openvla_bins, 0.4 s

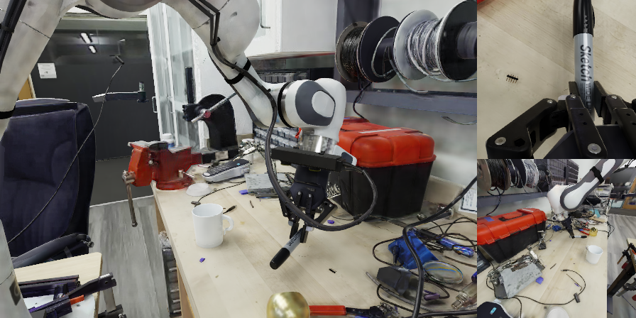R 131 167 665, -24 97 -8, -81 -15 57, 20. Camera 394, -4 -96 -28

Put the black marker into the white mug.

104 88 129 171 101 110 0
